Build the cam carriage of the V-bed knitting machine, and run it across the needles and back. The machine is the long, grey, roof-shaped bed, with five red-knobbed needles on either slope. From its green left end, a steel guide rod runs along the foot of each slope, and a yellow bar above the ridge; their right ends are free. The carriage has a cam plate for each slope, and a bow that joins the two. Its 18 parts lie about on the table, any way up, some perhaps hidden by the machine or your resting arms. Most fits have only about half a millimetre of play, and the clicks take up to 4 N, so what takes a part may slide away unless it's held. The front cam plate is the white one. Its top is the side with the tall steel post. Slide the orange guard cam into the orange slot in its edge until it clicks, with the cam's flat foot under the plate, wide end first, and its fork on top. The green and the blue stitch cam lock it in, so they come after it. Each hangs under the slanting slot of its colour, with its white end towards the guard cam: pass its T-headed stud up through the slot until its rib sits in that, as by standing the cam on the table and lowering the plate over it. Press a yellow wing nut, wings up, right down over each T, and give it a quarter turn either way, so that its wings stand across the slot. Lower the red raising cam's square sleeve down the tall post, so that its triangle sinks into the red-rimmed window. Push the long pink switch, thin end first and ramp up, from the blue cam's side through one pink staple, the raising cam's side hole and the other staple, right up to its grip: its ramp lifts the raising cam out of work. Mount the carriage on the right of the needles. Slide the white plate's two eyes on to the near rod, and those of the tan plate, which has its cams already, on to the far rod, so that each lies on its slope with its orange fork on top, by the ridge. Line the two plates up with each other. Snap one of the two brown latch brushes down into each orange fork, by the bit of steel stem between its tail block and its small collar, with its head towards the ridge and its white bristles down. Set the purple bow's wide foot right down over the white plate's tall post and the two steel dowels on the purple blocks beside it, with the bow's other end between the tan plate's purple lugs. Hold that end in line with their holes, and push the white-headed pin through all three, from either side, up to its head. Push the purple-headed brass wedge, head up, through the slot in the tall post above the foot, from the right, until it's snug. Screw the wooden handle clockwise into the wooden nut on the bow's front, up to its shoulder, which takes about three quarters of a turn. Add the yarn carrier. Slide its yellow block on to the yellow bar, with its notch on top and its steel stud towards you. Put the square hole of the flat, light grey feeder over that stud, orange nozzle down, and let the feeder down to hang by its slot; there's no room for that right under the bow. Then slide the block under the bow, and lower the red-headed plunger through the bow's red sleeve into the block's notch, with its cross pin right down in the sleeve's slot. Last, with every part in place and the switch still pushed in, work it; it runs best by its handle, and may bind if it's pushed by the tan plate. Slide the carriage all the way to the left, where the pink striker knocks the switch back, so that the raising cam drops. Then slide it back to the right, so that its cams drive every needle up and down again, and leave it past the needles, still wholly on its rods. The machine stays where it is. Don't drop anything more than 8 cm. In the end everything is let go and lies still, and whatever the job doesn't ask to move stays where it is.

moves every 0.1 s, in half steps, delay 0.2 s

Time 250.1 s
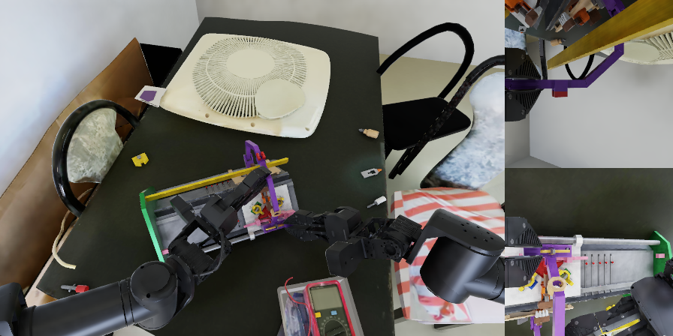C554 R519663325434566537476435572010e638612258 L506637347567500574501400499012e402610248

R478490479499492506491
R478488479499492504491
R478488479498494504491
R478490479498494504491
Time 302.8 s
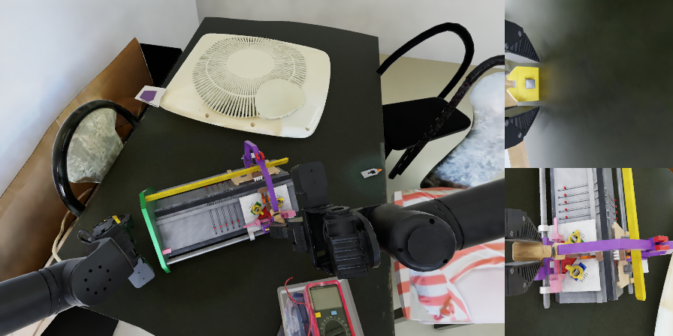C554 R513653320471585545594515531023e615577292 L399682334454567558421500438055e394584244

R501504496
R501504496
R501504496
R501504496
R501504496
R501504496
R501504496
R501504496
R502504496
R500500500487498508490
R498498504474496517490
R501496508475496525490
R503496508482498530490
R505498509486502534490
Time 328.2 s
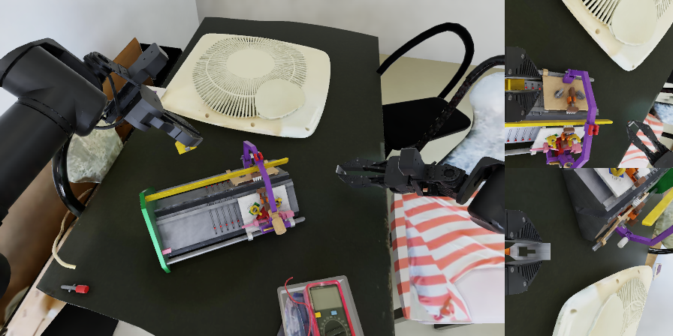C554 R559666364428552546536472589021e641594264 L470626364556581516540490409014e418574272

R480496479502512518490 L563486510505504493490e518516514
R473502470501512522490 L583482511507506491490
R483506478500506514490 L554486507505504495490
R485506478498508514490 L552490505502504496490
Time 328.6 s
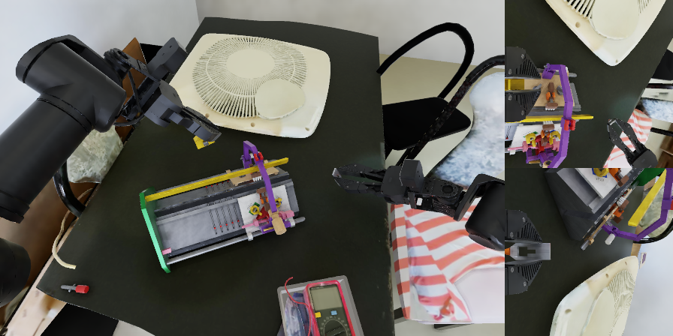C554 R555665361426542552546475585021e642596262 L481624366560578518538492408014e422575275

R478498479500512518490 L565490508505502495490
R472502468499512520490 L582488508507504493490
R483504478500508512490 L552492503503504494490
R481502475500508512490 L552496503502504496490
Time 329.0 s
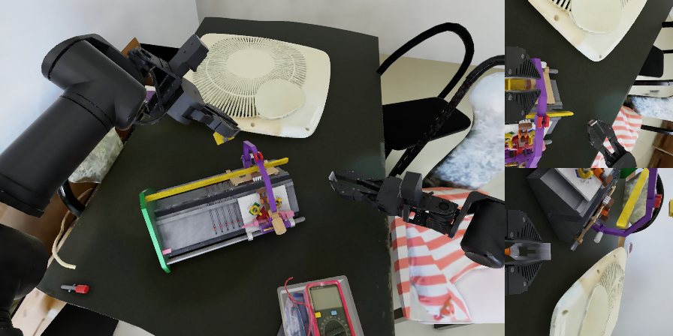C554 R553664358426533559555480581021e642597261 L491623368562576519536494407014e425576277

R479496475500514518490 L566496506507504495490
R472500466499514520490 L584496505507506493490
R479504475498508512490 L552496501504504497490
R481502475498510512490e499520490 L552498501504502497490e521518511
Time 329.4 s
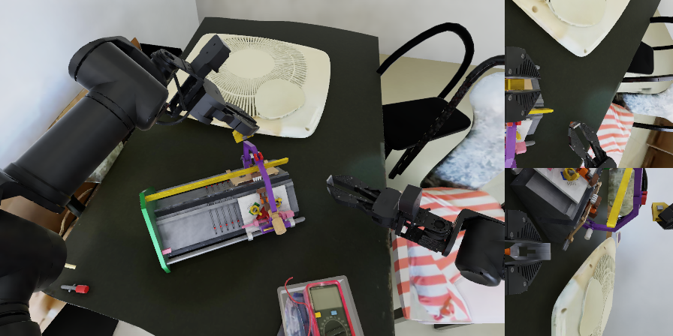C554 R549663353429524566565486575021e642601259 L504623369565573520534496406014e430579280

R483494478500516514490e498524488 L564502504504502497490e529522514
R474496466498516518490 L585506499504506497490
R481498477498510512490 L552502501
R483496478499510510490 L546508500
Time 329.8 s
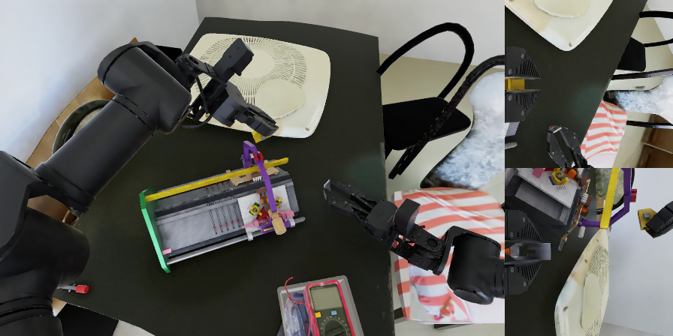C554 R547662350435519573573492567021e642604258 L515625370566572521532498405014e434581282

R487492478498518512490 L558516501504500502490
R478492469498520514490 L577524494503504504490
R481498475499510510490 L549512494
R488500486 L537526495499502508490
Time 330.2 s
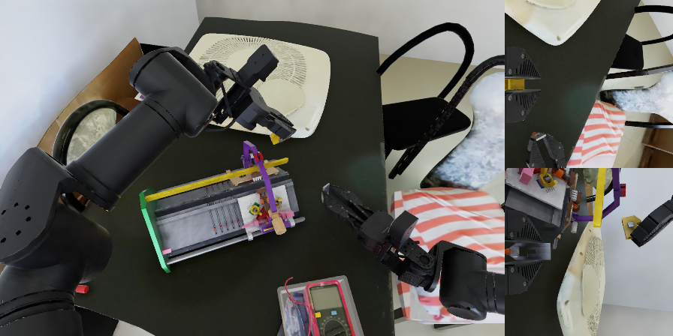C554 R546661347443515581582498558021e641607258 L525628370565572522532501405014e441583284

R496500498 L535538496496500514490
L544540487496504514490
L531530494498502512490
L513526496497500512490
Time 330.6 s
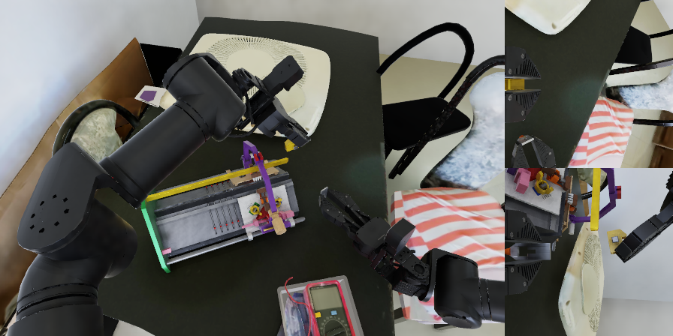C554 R544661345443514581582500557021e640608258 L533635368560577520530501405014e448583286

L507522493495500511490
L501518494495500511490
L503514494497500510490
L502506496499500506490
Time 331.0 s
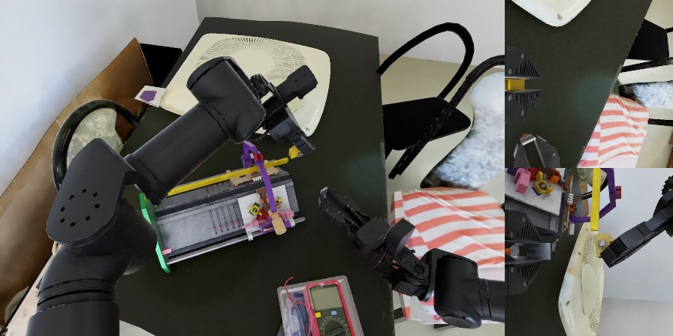C554 R544661345443514581582500557021e640608258 L534641367553583517530500405014e455583287

L500506498497500506490
L502508498497500506490
L505510495497500508490
L501510494497500508490
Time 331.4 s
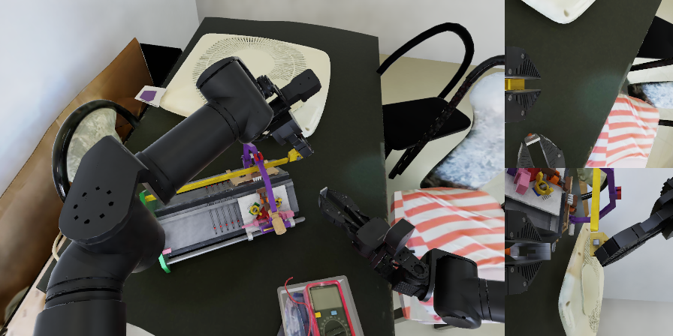C554 R544661345443514581582500557021e640608258 L534644367549585516531500405014e458582287

L502502496
hold
L504496501
L504496499
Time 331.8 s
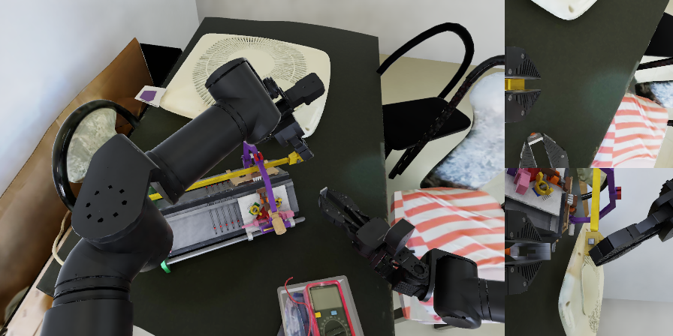C554 R544661345443514581582500557021e640608258 L534645366547587515531500405014e460582287

L504496499
L504496499
L504496499
L504496499
L504496499
L502496500
hold
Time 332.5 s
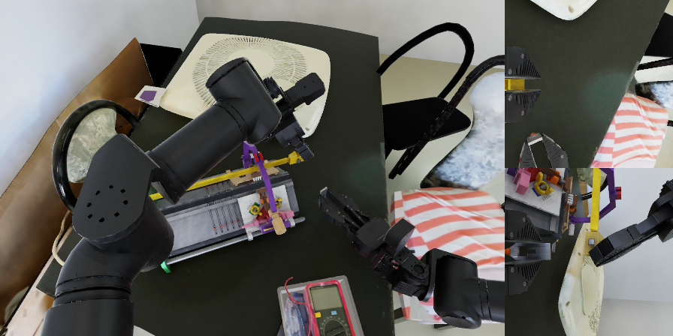C554 R544661345443514581582500557021e640608258 L534645366547587515531500405014e460582287

hold
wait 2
L498498498
L496498498502500498490
L490500497
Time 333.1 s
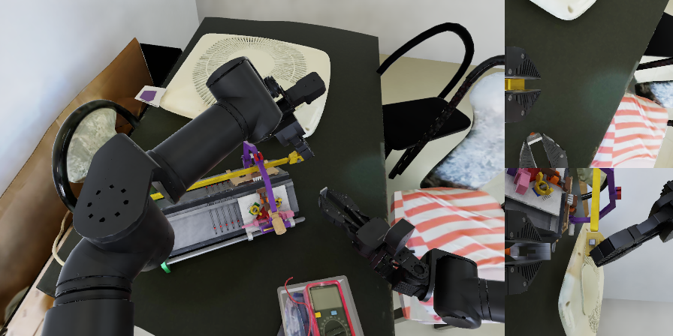C554 R544661345443514581582500557021e640608258 L534645366547587515530500405014e460582287

L486500496
L487500494
L486500496
L480500496
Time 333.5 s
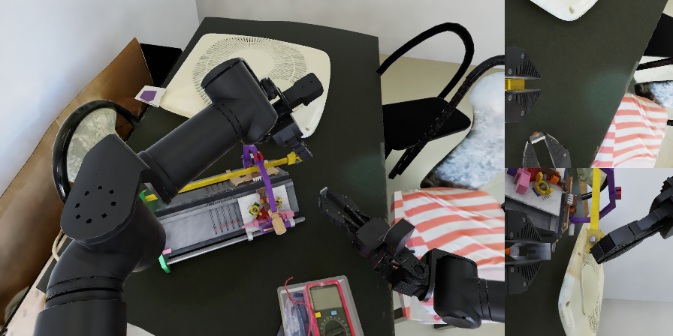C554 R544661345443514581582500557021e640608258 L532645365548587516530501405014e456582287

L477500493
L477500493
L483500494
L485500494
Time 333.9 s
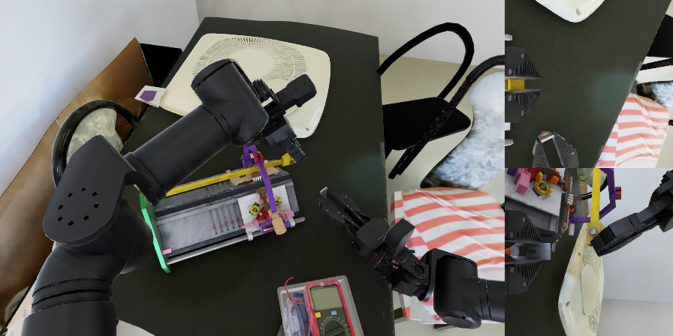C554 R544661345443514581582500557021e640608258 L528645364548587516530501405014e451582286

L484500496
L484500496
L485500494
L486500496
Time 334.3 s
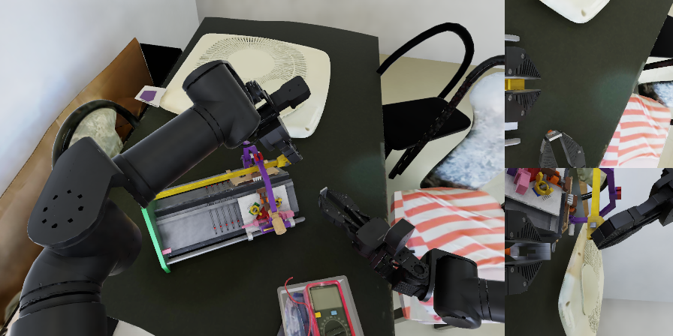C554 R544661345443514581582500557021e640608258 L525645363548587516530501405014e448582286

L494500497
hold
hold
hold
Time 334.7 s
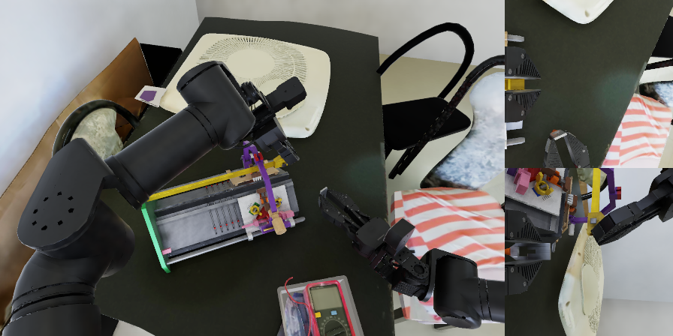C554 R544661345443514581582500557021e640608258 L524645363548587516530501405014e447582286

L500500500500500500514
L500498500500500500513
L500498500500500500511
L500500500500500500505
hold
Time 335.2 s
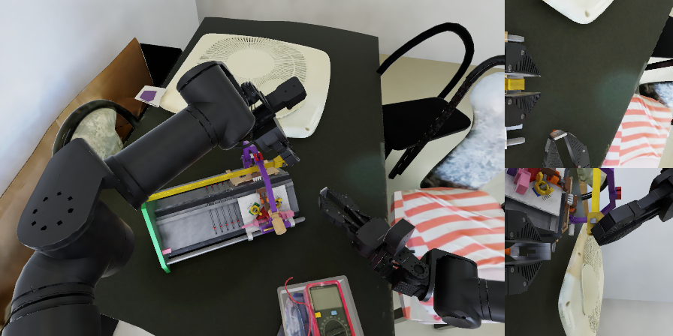C554 R544661345443514581582500557021e640608258 L524644363548587516530501405024e447582286

hold
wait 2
R482476500504508501490 L492484497
R466452500506514503490 L485470494
R462456497505508505490 L484472498
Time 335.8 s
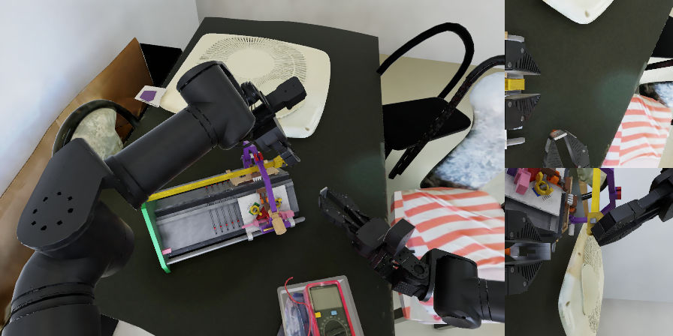C554 R542659345447513584584499554021e639609259 L523643362548587516530500405025e446581285

R461458503505510505490 L486474498
R455458506506514503490 L483470494
R453460502505508505490 L484474498
R454466510506510503490 L481470494499500508500
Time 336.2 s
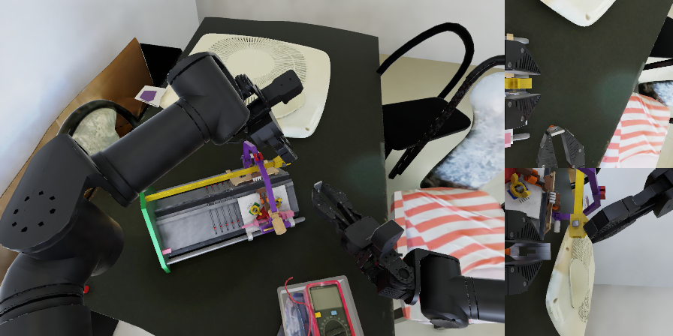C554 R536651346453509588588499547021e636612262 L520638361548587516530500405025e444578285

R449464520506516503490 L473466487496500516500
R441460523507512505490 L471458486495502524500
R453472520505510505490e455538519 L473468487493502525500
R469484520504508502490e465532510 L477474491495500524500
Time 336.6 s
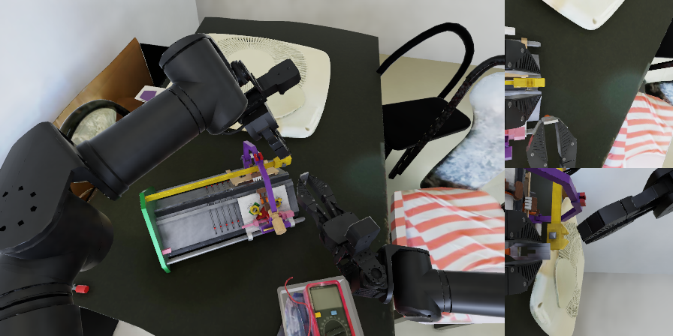C554 R526644349461504592592500539021e628617267 L516632358540591512530500405025e444572284

R483494510 L482486498498498514500
R491498511502506500490 L494494501
R490498513502506500490 L496500501
R486496512502504500490
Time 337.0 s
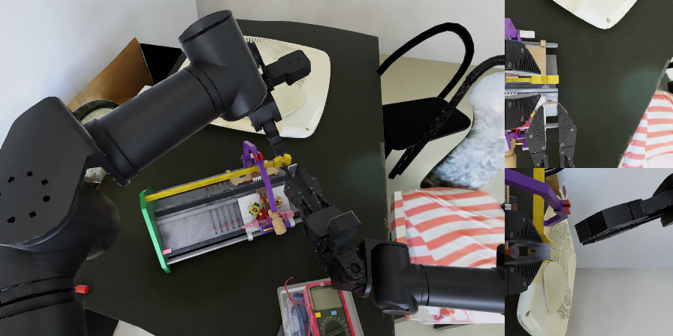C554 R522642352465501594594500535021e622622269 L513628357530595510530501405025e449566284

R492496513
R494498513502504500490
R494498513
R492500513502504500490
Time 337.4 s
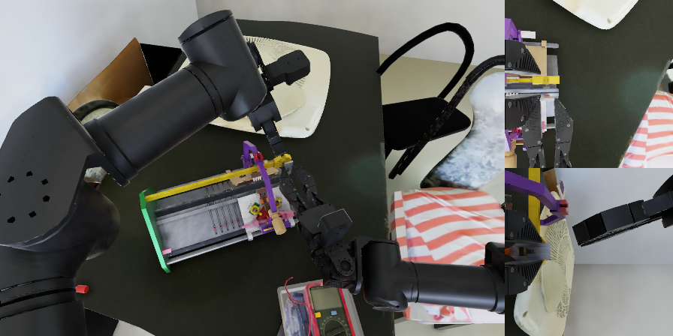C554 R519642354467500594594500533021e618624271 L513628357530595510530501405025e449566284

R495498511
R497500506
hold
hold
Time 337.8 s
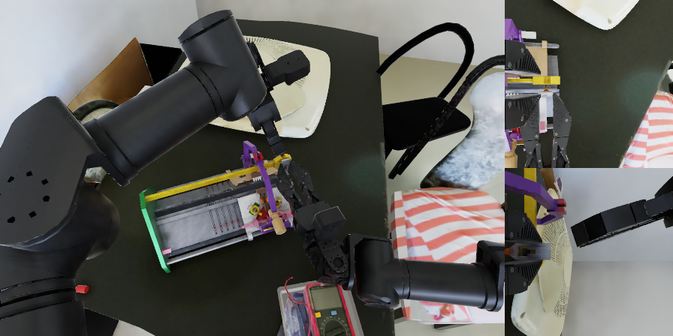C554 R518642356468499595595500532021e617625272 L513628357530595510530501405025e449566284

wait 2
R503500504
R503500506502502502490
R501500506
R498502504
R497500506
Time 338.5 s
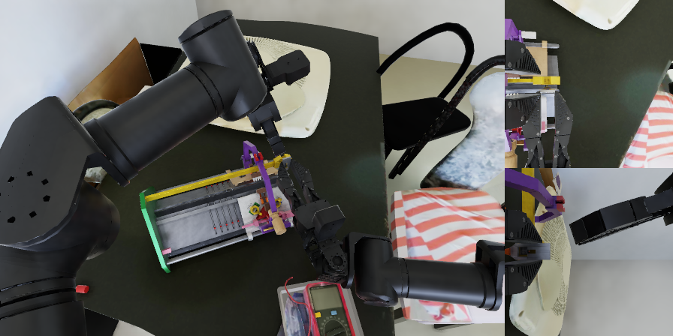C554 R518642357469498595595500531021e616625272 L513628357530595510530501405025e449566284

R497500508
R497500508
R497498508
R498498504
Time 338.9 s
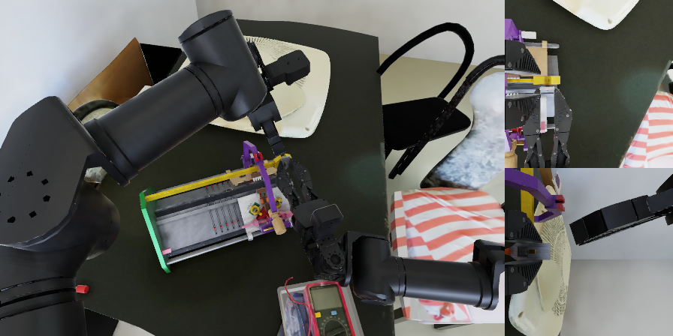C554 R518642358469498595595500531021e615625272 L513628357530595510530501405025e449566284

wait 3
R500502500
R502504500
R502504500
R500506500
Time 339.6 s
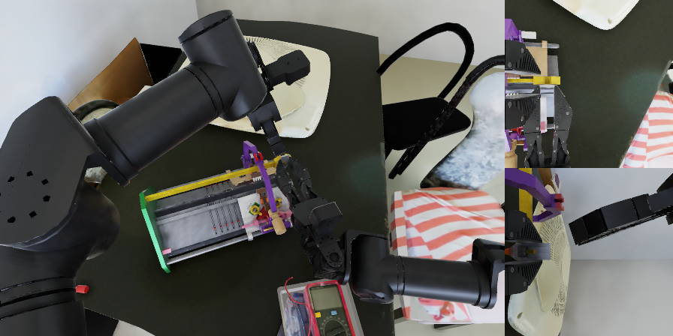C554 R518642358469498595595501531021e615626272 L513628357530595510530501405025e449566284

R500508500
R500508500
R502506500
R502504500
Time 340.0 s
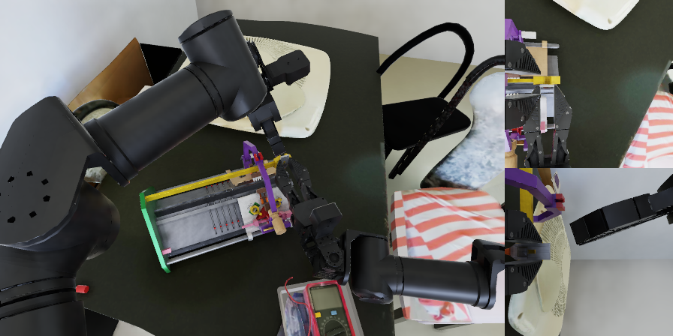C554 R517642358469498595595501531021e615626272 L513628357530595510530501405025e449566284

R502504500
R502504500
R502504500
R502504500
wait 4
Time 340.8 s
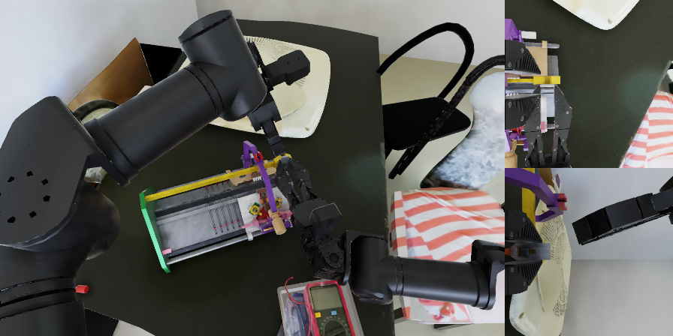C554 R518643358469498595595501531021e615626272 L513628357530595510530501405025e449566284

R500504500
R500508498
R500510498
R498510498
R496504498
R496502498
